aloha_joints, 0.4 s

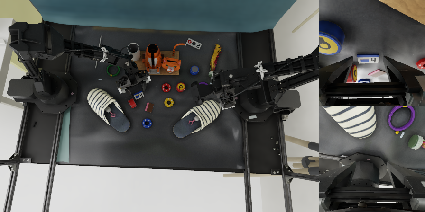R joints 6 -19 42 -2 83 -8, -10 -287 133, 7 -26 -96, 97 26 0, 61. L joints 14 17 27 -28 45 -83, 20 84 18, -31 -16 -94, 44 -90 0, 58. Camera -269 -23 943, 23 0 -97, 4 -100 1
[0.239, 0.288, 0.477, -0.489, 0.781, -1.447, 0.89, 0.113, -0.339, 0.732, -0.042, 1.443, -0.140, 0.94]

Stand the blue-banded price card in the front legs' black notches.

[0.233, 0.302, 0.479, -0.499, 0.764, -1.441, 0.89, 0.113, -0.339, 0.732, -0.042, 1.443, -0.140, 0.95]
